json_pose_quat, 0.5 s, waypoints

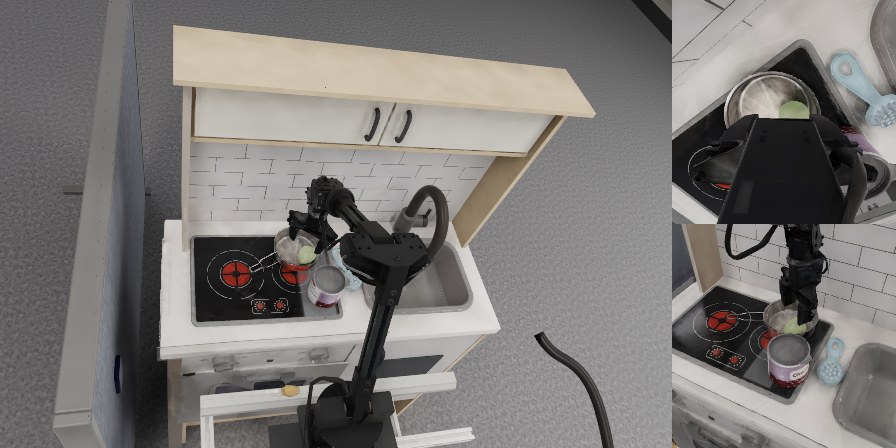R 348 18 58, 3 0 -100, -54 -84 -2, 44. Camera -209 240 848, 58 -28 -77, -14 -96 24
{"arm": {"position": [0.348, 0.018, 0.058], "rotation": [0.004, -0.960, 0.280, -0.014], "gripper": 0.044}}

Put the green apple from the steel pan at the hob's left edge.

{"arm": {"position": [0.345, 0.024, 0.035], "rotation": [0.000, -0.961, 0.277, 0.000], "gripper": 0.043}}
